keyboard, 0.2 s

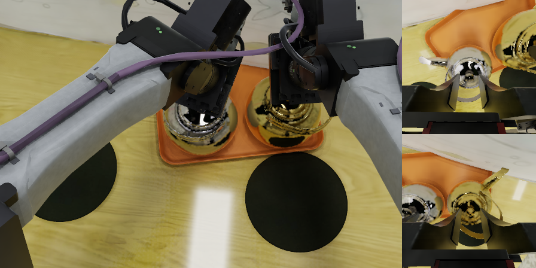R 146 580 308, -3 85 52, 100 0 7, 41. L 1 589 296, 18 89 42, 92 0 -39, 42. Camera 699, 0 93 37, 100 0 0

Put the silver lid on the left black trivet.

R> d1 l1 x4 L> d1 w1 x4
